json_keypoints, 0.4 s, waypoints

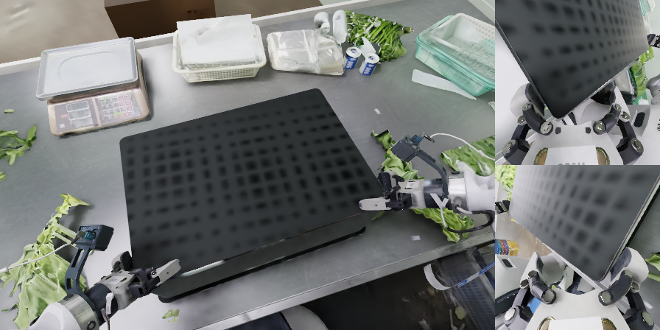R 336 -290 243, 46 64 -61, 39 -77 -51, 126. L 335 176 242, 46 -63 -62, -36 -77 52, 126. Camera 201 31 798, 45 -14 -88, -30 -95 0
{"right": {"points": [280.8, -366.9, 316.4, 307.9, -233.9, 280.5, 364.3, -345.5, 205.5]}, "left": {"points": [279.5, 251.8, 316.0, 309.2, 119.5, 279.9, 361.4, 232.0, 203.8]}}

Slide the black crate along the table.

{"right": {"points": [274.4, -363.5, 303.3, 301.0, -231.5, 267.6, 357.1, -338.6, 194.0]}, "left": {"points": [274.2, 249.9, 302.4, 300.8, 118.0, 266.0, 353.1, 225.8, 190.0]}}
